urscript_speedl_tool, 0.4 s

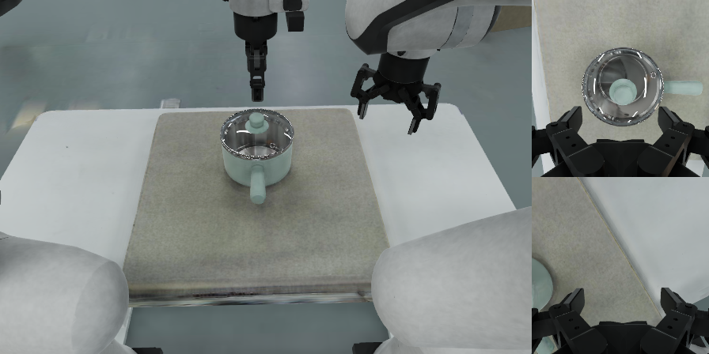R 221 483 584, 0 100 0, 88 0 -48, 85. L -21 455 667, -1 100 0, 4 0 -100, 85. Camera 722, -1 74 68, 100 1 0

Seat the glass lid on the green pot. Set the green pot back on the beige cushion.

speedl(in_tool([0.000, 0.000, 0.000, 0.00, 0.00, 0.00]), a=5) # right
rq_move(1) # right
speedl(in_tool([0.001, 0.000, 0.003, 0.00, 0.00, 0.00]), a=5) # left
rq_move(1) # left
